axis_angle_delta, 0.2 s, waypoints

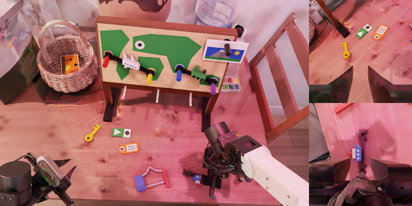R 230 -174 64, 6 18 -98, 97 -24 1, 37. L 228 215 134, 67 -41 -61, -67 -68 -28, 23. Camera 0 4 849, 52 -3 -85, -1 -100 3

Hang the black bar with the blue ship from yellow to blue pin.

right position: -0.6 -0.2 -0.5; rotation: -0.19 0.98 0.00 1.6; gripper: 3.8
left position: 0.0 0.0 0.0; gripper: 2.4
